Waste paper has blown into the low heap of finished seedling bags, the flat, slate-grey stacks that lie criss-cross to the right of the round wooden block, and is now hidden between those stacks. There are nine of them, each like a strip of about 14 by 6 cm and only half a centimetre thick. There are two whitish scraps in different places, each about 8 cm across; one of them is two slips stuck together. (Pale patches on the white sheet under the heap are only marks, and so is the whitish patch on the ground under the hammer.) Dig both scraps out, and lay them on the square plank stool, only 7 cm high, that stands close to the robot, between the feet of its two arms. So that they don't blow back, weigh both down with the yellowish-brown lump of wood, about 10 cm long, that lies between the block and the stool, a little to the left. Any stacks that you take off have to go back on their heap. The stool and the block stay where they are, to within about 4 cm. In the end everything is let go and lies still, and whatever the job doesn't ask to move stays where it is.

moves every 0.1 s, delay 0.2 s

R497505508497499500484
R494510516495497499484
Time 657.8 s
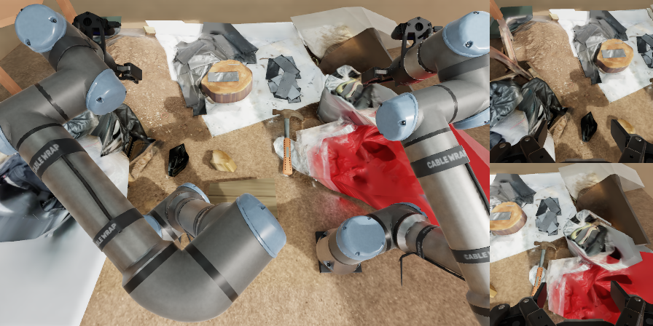C561 R595646394497588548600501504087 L417646394502587548600498498088

R488519533491495498484
R483527548488493498490
R476537567485492497500
R472546580482490497500
R468552590479489496500
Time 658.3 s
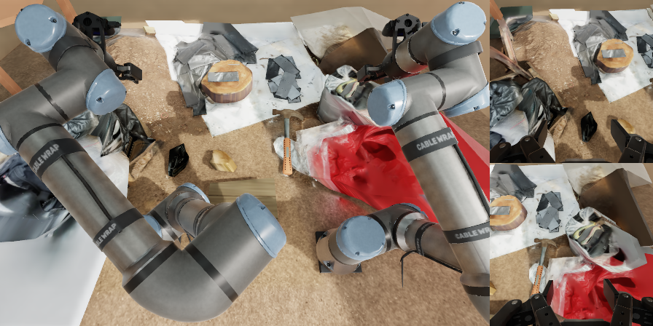C561 R592651402497592540600500508072 L417646394502587548600498498088

R466556596478488496500
R465558599477488496500
R465560600476487496500
R465560601477487496500
R465560601479487496500
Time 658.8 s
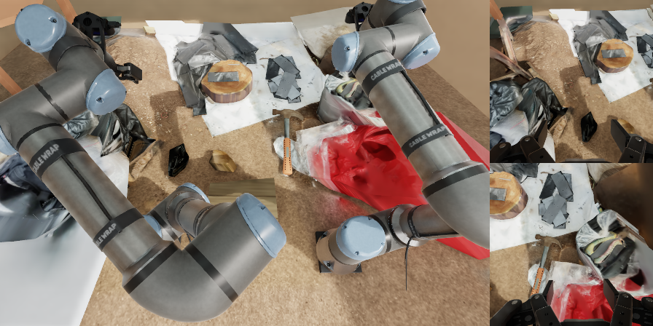C561 R582666430498598518598499520072 L417646394502587548600498498088

R465561601485487497500
R465561601490487498500
R464561602494487499500
R463560602497487499500
R463560602499487500500
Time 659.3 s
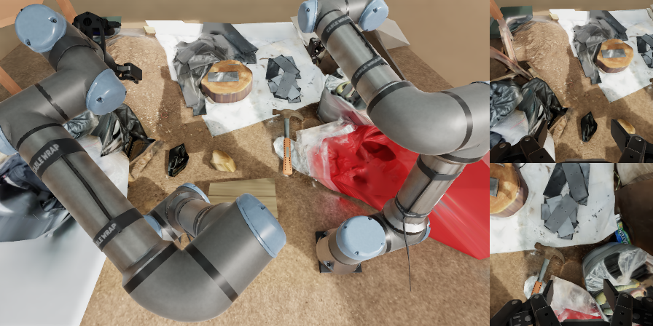C561 R571684460500600501594500534072 L417646394502587548600498498088

R463560602499487500500
R464562601500486500500
R465564601500485500500
R470571595500486500500
R476579590500487500500
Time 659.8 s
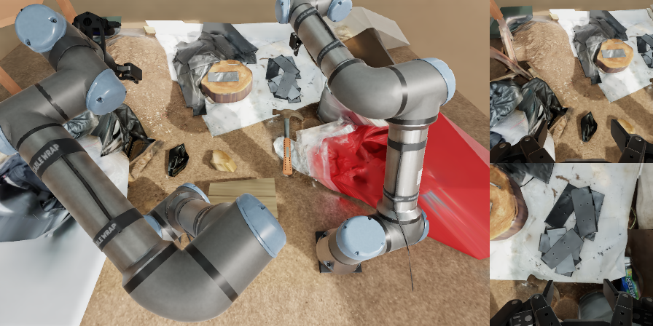C561 R560701491500600500589500546072 L417646394502587548600498498088

R486585576500489500500
R494590563500490500500
R501585547500493500500
R504579534500494500500
R504564522500496500500
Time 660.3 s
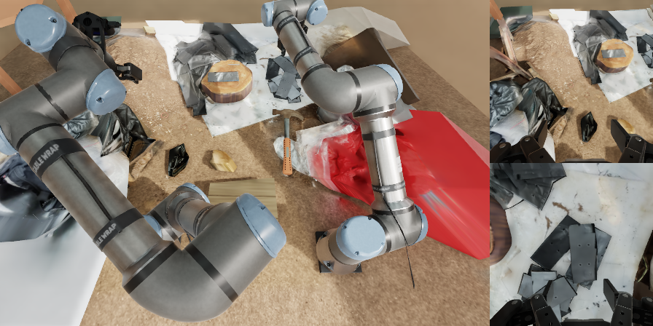C561 R554725515500600500582500557072 L417646394502587548600498498088

R503551513
R503534507
R502521504
R502512502
R501508501
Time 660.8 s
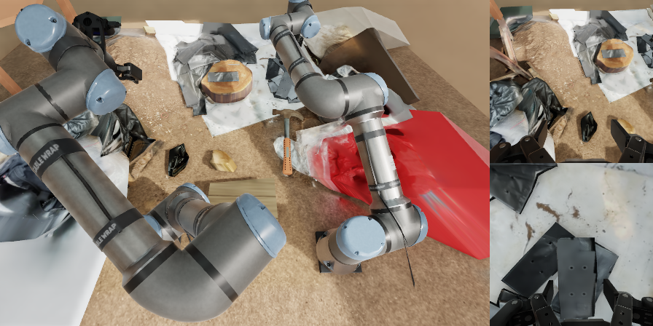C561 R554741520500600500580500560072 L417646394502587548600498498088

R501505500
R501503500
R501502500
hold
hold
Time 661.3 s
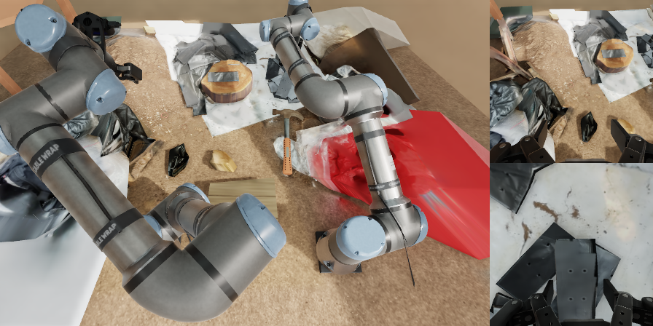C561 R554743520500600500580500560072 L417646394502587548600498498088

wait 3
R497503503
R495506505500499500500
R493508507
R492508508500497500500
R493506506
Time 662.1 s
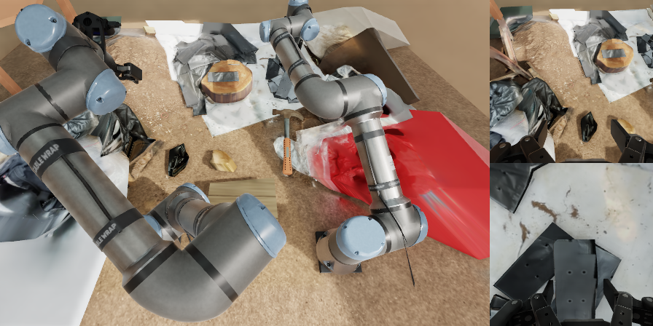C561 R554744521500600500580500560072 L417646394502587548600498498088

R494504504
R496502502
R497501501
R497500500
R498500500
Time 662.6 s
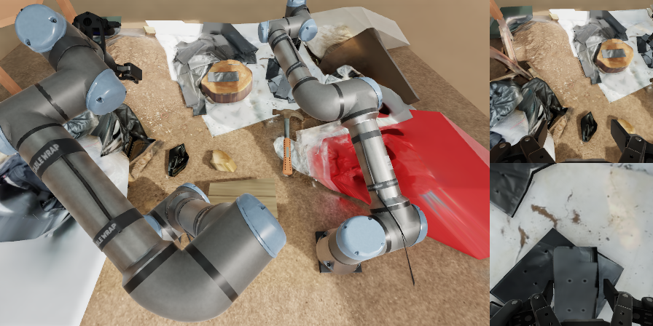C561 R553746522500600500579500562072 L417646394502587548600498498088

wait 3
R500501500
R500502500
R500503500
R501504500
R501504500
R501505500
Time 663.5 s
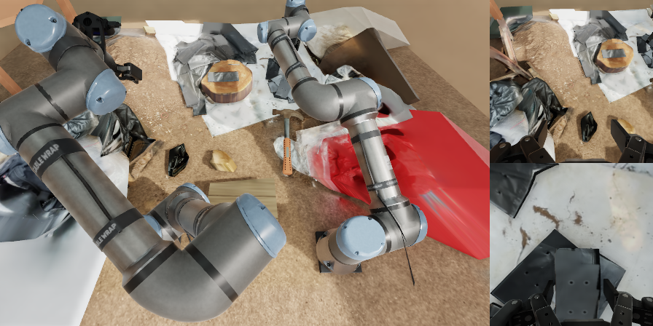C561 R552746523500600500578500562072 L417646394502587548600498498088

R501505500
R501505500
R501505500
R501505500
R501505500
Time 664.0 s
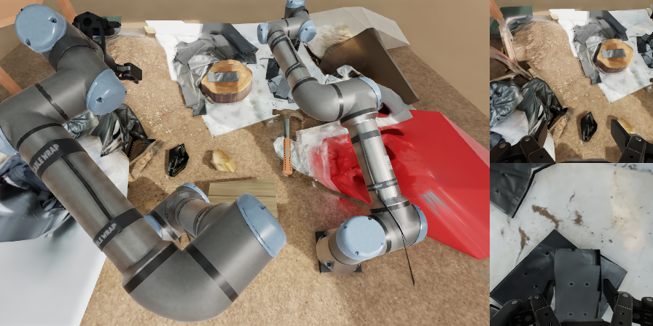C561 R552747523500600500578500562072 L417646394502587548600498498088

R501505500
R501506500
R501506500
R501506500
R501506500
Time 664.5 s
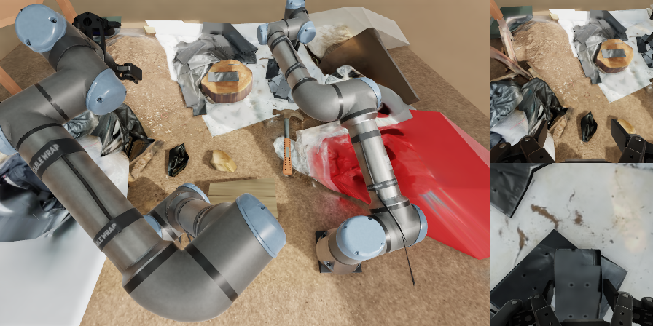C561 R552748523500600500578500562072 L417646394502587548600498498088

R500500500
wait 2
R500498499
R500498499
hold
R500499499500500500468
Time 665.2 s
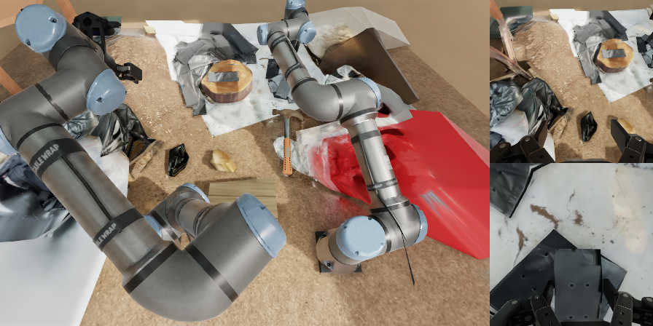C561 R552748523500600500578500562072 L417646394502587548600498498088

R500498500500500500468
R500498500500500500468
hold
R500501500500500500478
R500501500500500500479
